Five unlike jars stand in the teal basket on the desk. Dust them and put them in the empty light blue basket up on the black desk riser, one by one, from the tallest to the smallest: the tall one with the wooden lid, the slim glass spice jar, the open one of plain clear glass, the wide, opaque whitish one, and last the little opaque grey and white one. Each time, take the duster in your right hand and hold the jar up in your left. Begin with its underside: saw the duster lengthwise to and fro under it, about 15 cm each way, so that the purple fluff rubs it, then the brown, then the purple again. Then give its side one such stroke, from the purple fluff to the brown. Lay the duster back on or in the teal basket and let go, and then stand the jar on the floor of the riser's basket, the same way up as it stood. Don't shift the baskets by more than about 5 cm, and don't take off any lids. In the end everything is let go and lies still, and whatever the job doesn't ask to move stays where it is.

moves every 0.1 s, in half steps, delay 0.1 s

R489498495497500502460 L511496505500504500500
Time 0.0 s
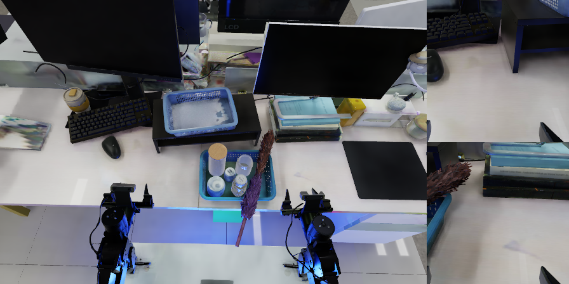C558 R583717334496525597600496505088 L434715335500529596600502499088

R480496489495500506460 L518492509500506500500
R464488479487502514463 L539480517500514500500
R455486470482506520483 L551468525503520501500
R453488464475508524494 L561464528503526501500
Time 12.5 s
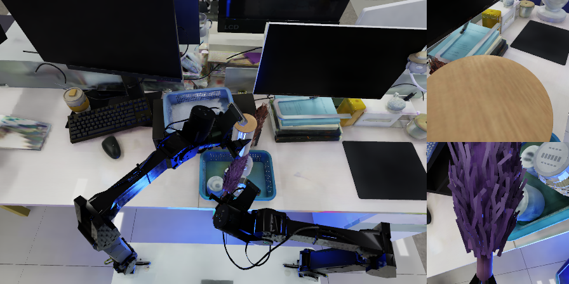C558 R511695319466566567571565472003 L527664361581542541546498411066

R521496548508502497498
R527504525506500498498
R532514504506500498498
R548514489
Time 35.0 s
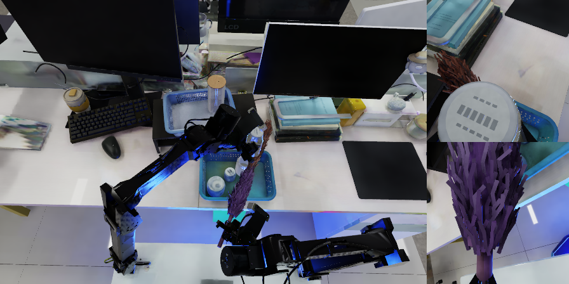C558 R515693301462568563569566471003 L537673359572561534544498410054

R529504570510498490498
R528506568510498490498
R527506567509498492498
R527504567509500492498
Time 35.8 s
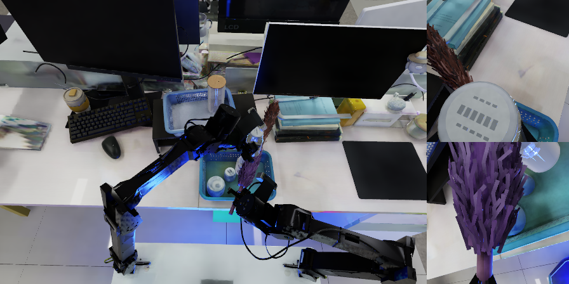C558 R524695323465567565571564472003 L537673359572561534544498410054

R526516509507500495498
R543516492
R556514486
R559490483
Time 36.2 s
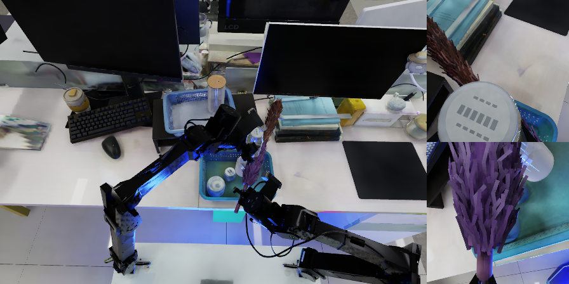C558 R530696323464565567571566474003 L537673359572561533543498410054

R556472483
R534444489498496494498
R512426496498492494498
R488450504498488494498
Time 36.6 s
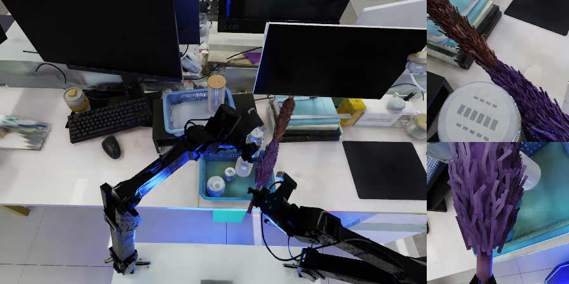C558 R536687321464564567570566475003 L537673359572561533543498410054

R479482505499486491498
R479506483499488491498
R481506462498492494498
R478506440
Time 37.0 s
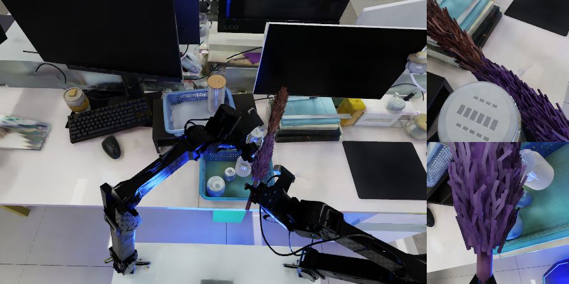C558 R532682319462565565574564479003 L537673359572561533544498410054

R473506429
R470508426
R471510423496496501498 L502498496
R474510423 L502498496
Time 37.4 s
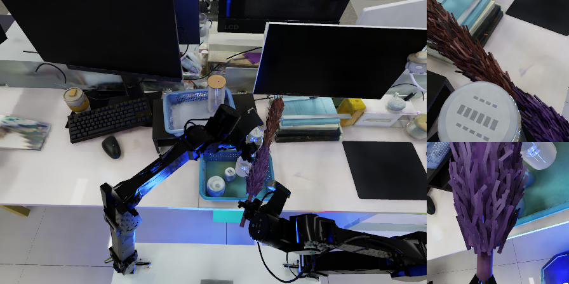C558 R528682308461565565574564480003 L536673359571561534544498410054

R476508427 L503498498
R487508453 L503496498
R493508461498498497498 L503496498
R492506464 L503496498
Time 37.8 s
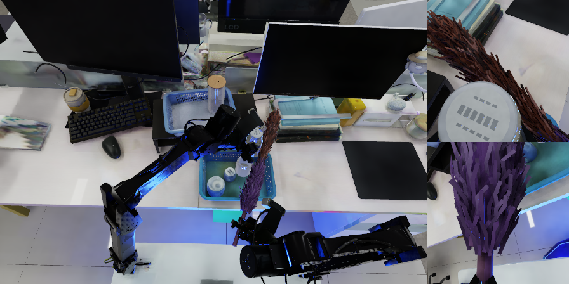C558 R523683297459566563573565479003 L537673359571561534544498410054

R492506464
R494506470504498495498
R499504481504498495498
R501504487504498495498
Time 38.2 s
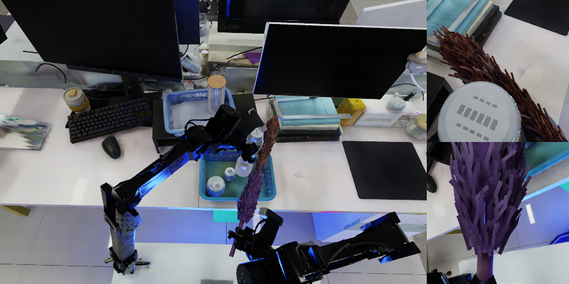C558 R521684290458567562573565479003 L537673359572561533543498410054

R502502489504498495498
R501502487505498494498
R501502487505498494498
R500502490507498495498
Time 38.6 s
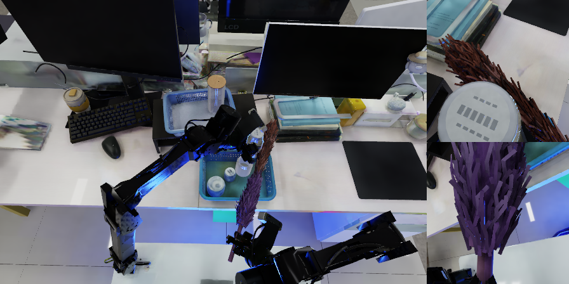C558 R520684287458567561573565478003 L537673359572561533543498410054

R500502490507498495498
R501502494508498494498
R504502499507498493498
R505500504508498494498
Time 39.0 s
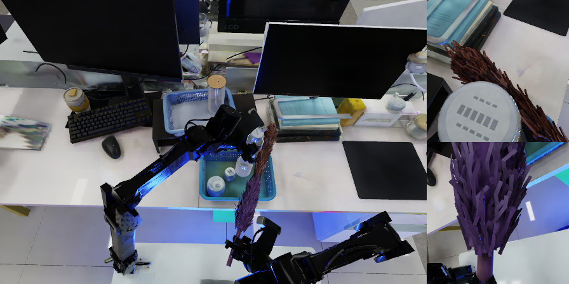C558 R519684285458567561573565478003 L537673359572561533543498410054

R506498505508498494498
R506500505508498494498
R506500505508498494498
R506500505507498495498
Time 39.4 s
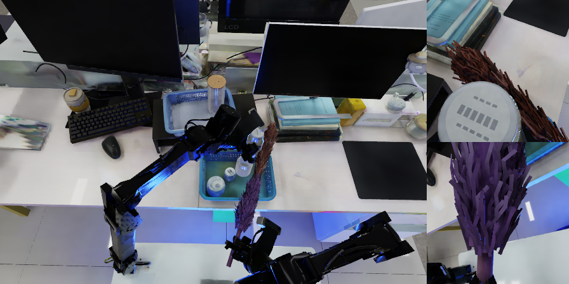C558 R519684285458568561573565479003 L537673359572561533543498410054

R505498507507500495498
R503498505
R502498503
hold
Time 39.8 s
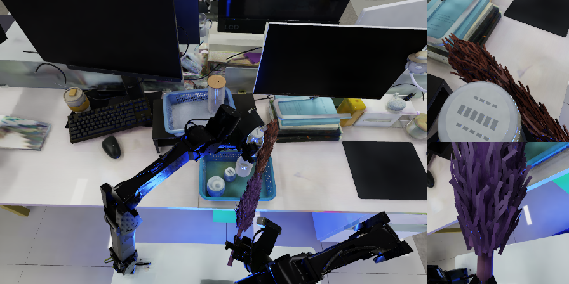C558 R520684285460567563575563480003 L537673359572561533543498410054

hold
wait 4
R502510506 L492502510501496502490
R504520509 L489502520
R508540519498498501498 L478502542500492500490
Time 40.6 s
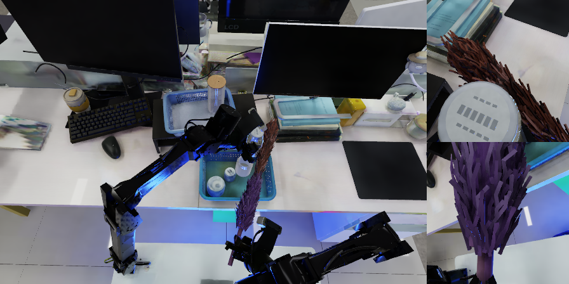C558 R520685286459566563575563482003 L537673360572561534544498410054

R512554524 L471502557500490500490
R514562527495500503498 L467504564498486501490
R512564524492498503498 L467504562498486501490
R513562523491498501498 L468502559498486501490
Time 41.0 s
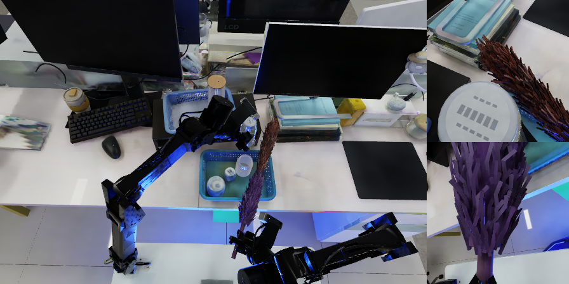C558 R524695292460565564575564482003 L531672371569560540552498414054

R513562523492496503498 L466500560498484501490
R514562524492496503498 L463498559498482501490
R513562523491496504498 L460496562499480503490
R511562519491496504498 L459496560499478503490
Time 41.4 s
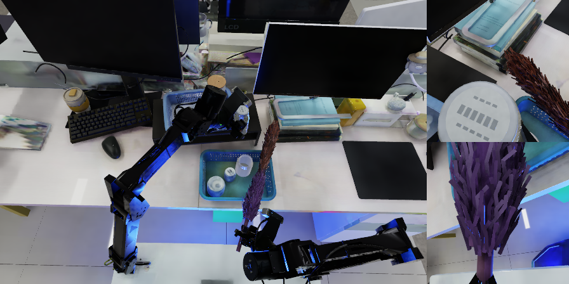C558 R529707299460566563575563482003 L525671382564560547560498420054

R510562518492496506498 L459496560499478503490
R505558511492496506498 L459498560498476501490
R500552507492496506498 L457500561498476501490
R494538499492496506498 L459516557498474501490
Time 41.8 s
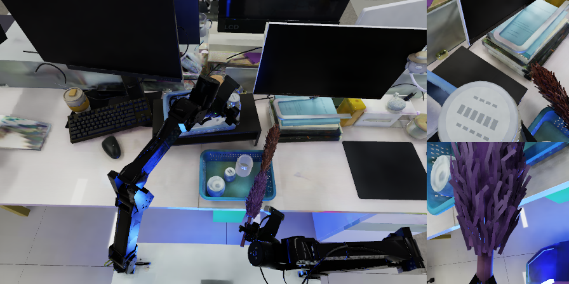C558 R532716302460567562576563481003 L519669392558560555569499428054

R492528496495496506498 L463530555498474501490
R489514495495496506498 L474548543499476503490
R491508494495498506498 L484562530501480502490
R491502494495498506498 L493566517501482502490
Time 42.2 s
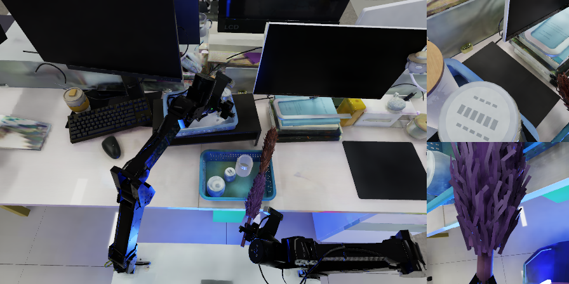C558 R532721303459567561576563482003 L512680400547563561580499440054

R493504493493498505498 L497552509506484498490
R491504494493498505536 L500532507508488497490
R492504491493498505536 L500522507507490495490
R493504493493498505526 L497512507505492497490
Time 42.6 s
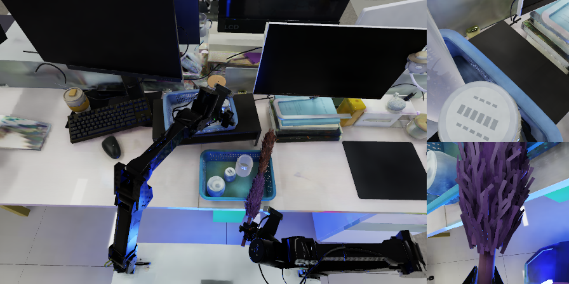C558 R532720303458567561575564482032 L512691401543563564584499445054

R495506493494500502506 L496504505506494498490
R504496488492500503500 L495502503504496499490
R510486483492498503500 L495500503
R517476479492498503500 L494500502
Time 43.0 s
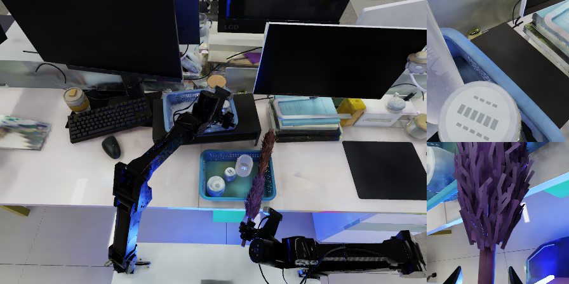C558 R532720301456568559574564480038 L513691401543561567584498446054

R520476479493498500500 L494500502
R521480481493500500500 L494500502
R519484485 L494500502
R515486487494500499500 L494500502
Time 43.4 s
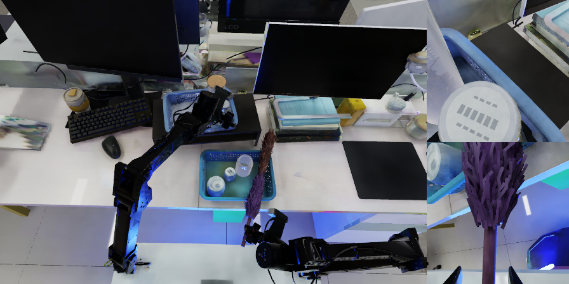C558 R535716297454570555573565479038 L513691401544560567584498446054

R511490495 L494500502
R509490496 L496500501499498503514
R509492492 L498500501499498503513
R509488492497500499500 L498500501498498501511
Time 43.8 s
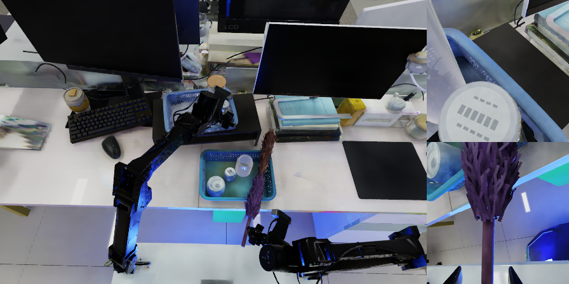C558 R536714296454571554573564478038 L512691402542560568585499447059

R511486495 L499506498
R508490497 L501508497
R507496500 L501508497
R505496504 L502506499
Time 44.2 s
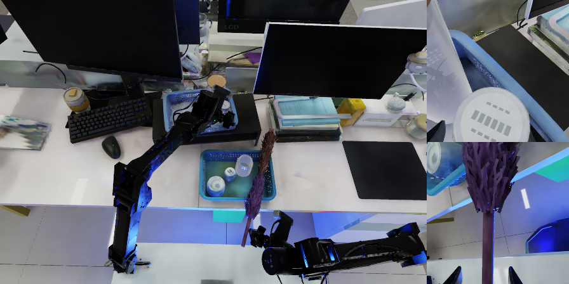C558 R537713294454572552573564477038 L512690402541561568586500448065

R502496503 L502504499
R502496503 L502504499
R502496503 L502504499
R502498503
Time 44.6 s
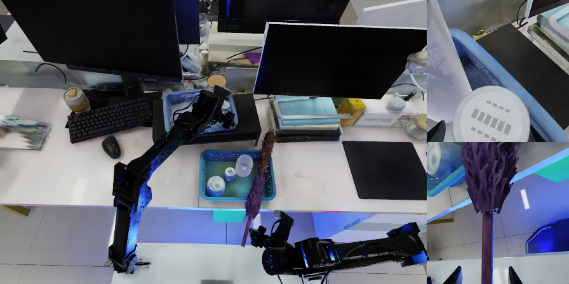C558 R538712295454571553573564477038 L512690401541561568586499448065

hold
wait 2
R496506505 L498492497
R492512510 L495480493500502500500
R485526517 L490454482500504500500
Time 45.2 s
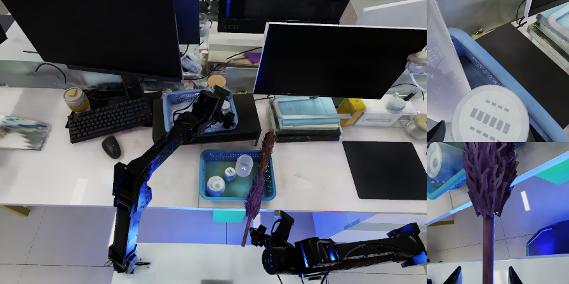C558 R538713296455571554573565477038 L512690401542562567585499448065

R479534522 L485428474502506499500
R480528516497496502500 L487430477504506499500
R479524512498494504500 L488440469503506501500
R479526515497494502500 L490452458499508503500
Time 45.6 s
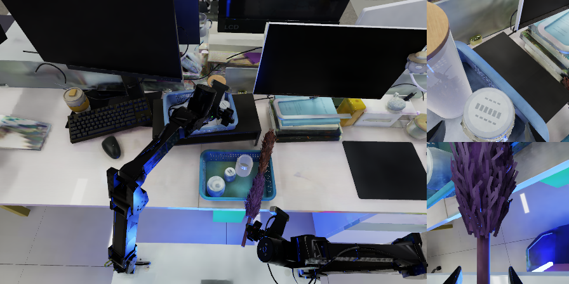C558 R535718300455571554573564476038 L510680397544561566584498446065

R482522513 L496468442499510503500
R483516507 L508482434503512501500
R488510501498496501462 L519512433503512501500
R492506498498496501462 L521526439502512499500
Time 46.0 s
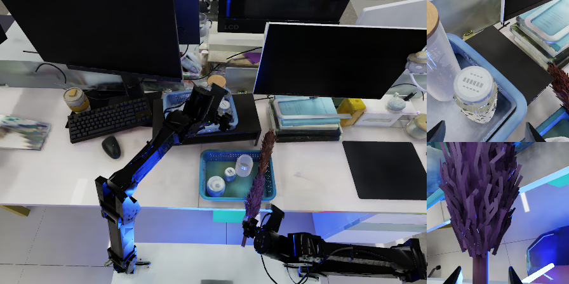C558 R533721303455572554573564476024 L510678386547563562580499440065

R495502496498496501476 L520526445504510499500
R498504497498498501493 L521522446506508498500
R498504497 L521522446506508498518
R498504497 L520524447503508498518
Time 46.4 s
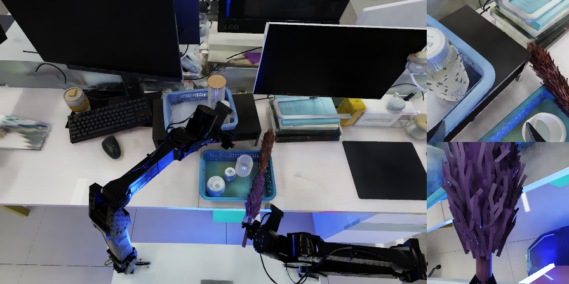C558 R533721303455571553573564476003 L514685376551563559576499435069

R498502497 L518524449503506498511
R498502497 L520524447503506498500
R496490498 L519530450504506499500
R495478496498504501498 L520534455504506499500
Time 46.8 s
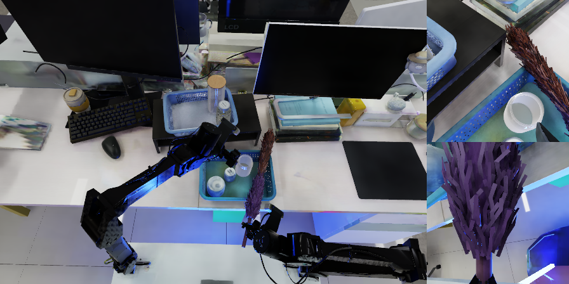C558 R533721303455571553573564477003 L518693363555563555572498430083

R498450504500512500498 L521536464504504499500
R503432515503522501498 L519532472503504498500
R509436523507524500498 L515522483
R517452532509524496498 L513518491
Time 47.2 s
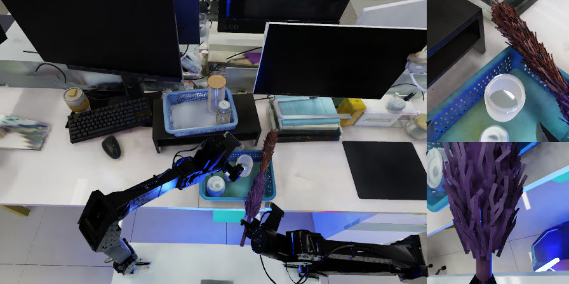C558 R532712303458572555570564469003 L521701356556564552569499428083

R520462532507522495498 L513518494503500498500
R518462534508520497498 L511520495
R516466530509518499497 L509520496503502501500
R514472527510516498497 L508514497
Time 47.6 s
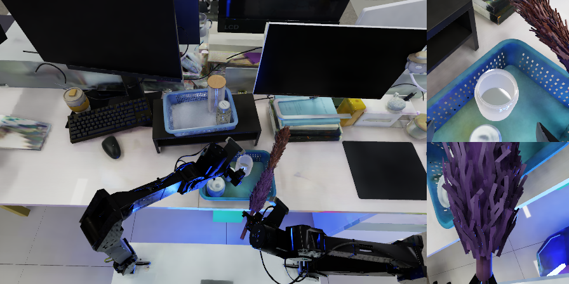C558 R533707306464573559568564463003 L523705355557563552568498427083

R514476524508514497497 L506510498
R514482520508510497497 L504506499
R512486521508508497497 L503508501
R510490522508510497497 L503510501
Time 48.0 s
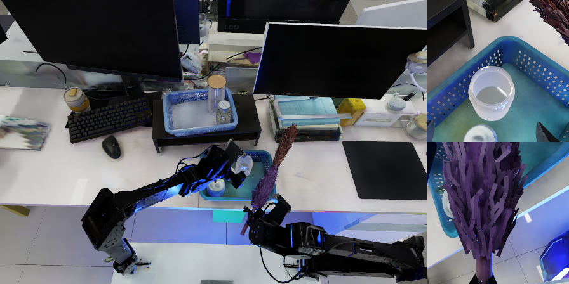C558 R534705308467572560566563460003 L524706354558563552568499426083

R510490525509510499497 L504514499
R508488526509510499497 L506514498
R508488521509508499497 L504508502
R506488515509504499497 L502502503
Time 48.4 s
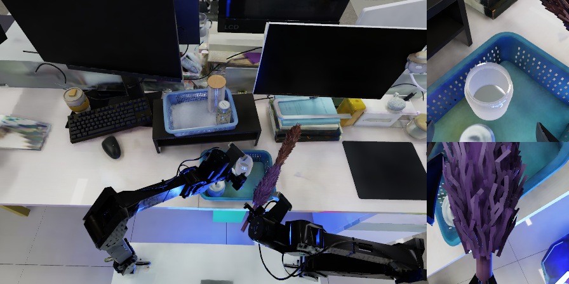C558 R535705311470573562565563458003 L525709353558563552567499426083

R506486513509502499497 L499498503
R505488511509504499497 L499496503
R505490511506504498497
R505490511506504498497
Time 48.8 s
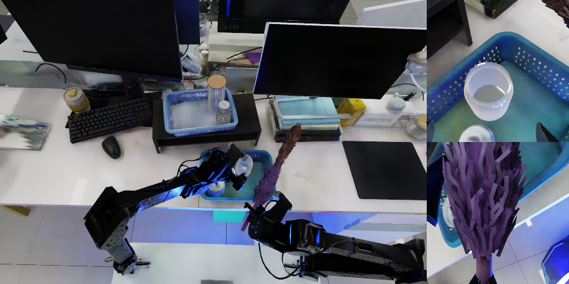C558 R535705311470572562565563459003 L525709354558563553568499427083

R504490509506502498497
R505494507
R502496503
hold
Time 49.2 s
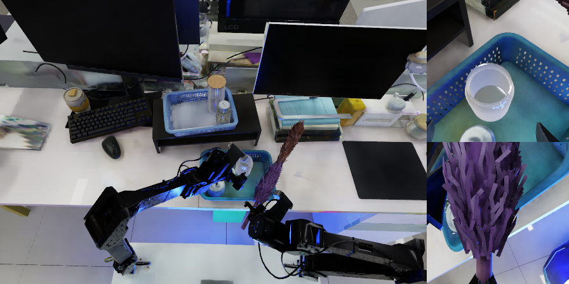C558 R535704312471571564565564460003 L525709354557562553568500427083

hold
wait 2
L505506504
L511514509
L522528521
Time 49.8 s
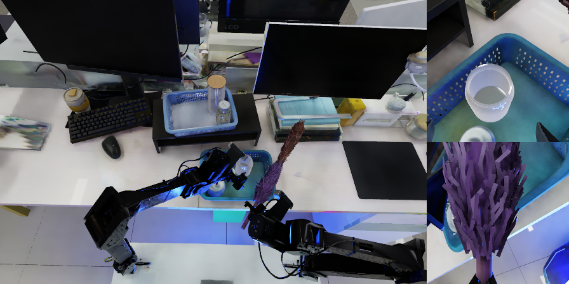C558 R536703312471571565565564460003 L526710354557562553568500427083

L529538528
L533542533
L533542533
L531536530
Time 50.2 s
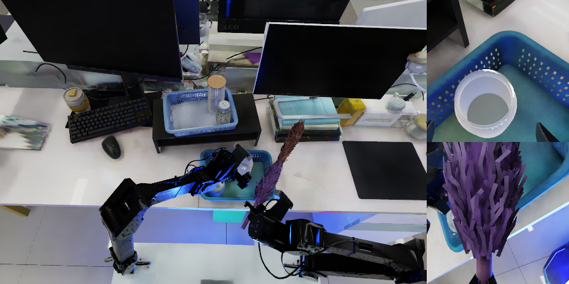C558 R536703312471571565565564460003 L532718359557563553568500427083

L527532525
L520522518
L513516515
L507506510499502498460
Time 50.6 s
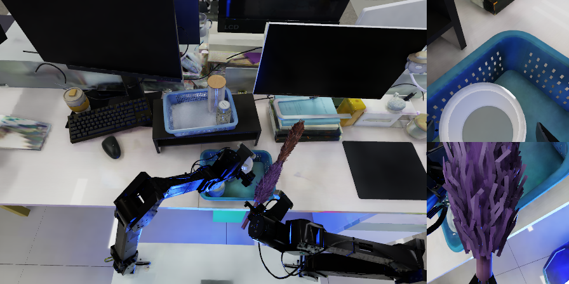C558 R536703312471571565565564460003 L535723363557563553569500427083

L503502505500502500460
L503500501500502500460
L501500502500502500460
L501500502500502500460
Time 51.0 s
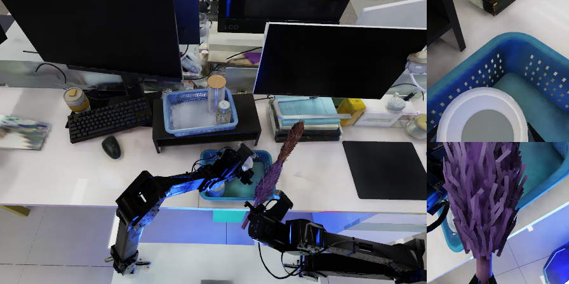C558 R536703312471571565565564460003 L535724363557563553568499427064

L501500502500502500460
L504486499500504500490
L506472501500506500490
L508446502500510500490
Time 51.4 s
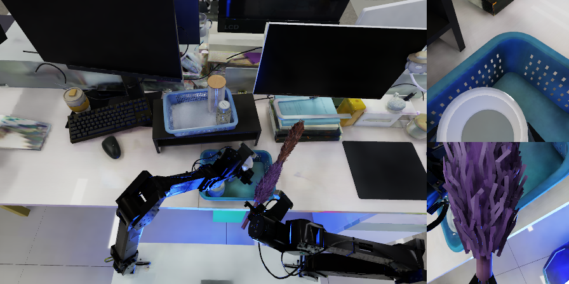C558 R536703312471571565565564460003 L536723363557564551567499426064

L513420501502514496490
L513412501504516495490
L505412497502518496490
L499416491502520499490
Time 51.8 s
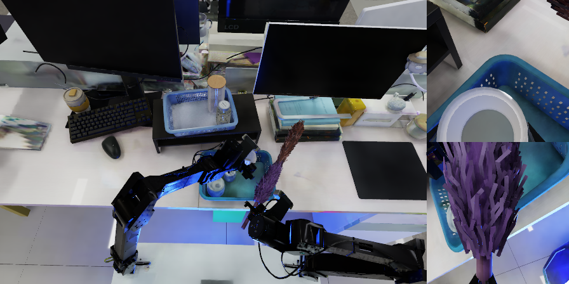C558 R536703312471571565565564460003 L538711364562563546561499420064

L496412488502524499490
L497434492501518497490
R493498505500498500498 L492436488501520497490
R487496509500496500498 L484432484500522500490
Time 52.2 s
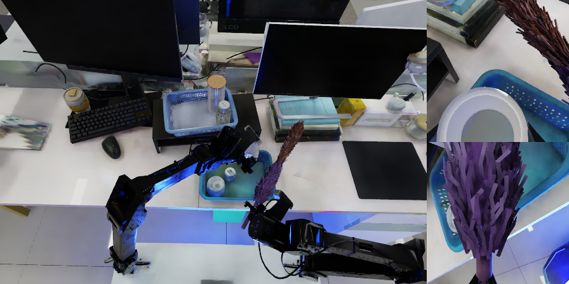C558 R536703312471571565566564460003 L537700363566564539551498414064

R482494513499494503498 L484412480501528497490
R483496507498494504497 L489428484504520495490
R470492513498488504497 L489436481502520496490
R460488520498484501498 L486436480499520498490
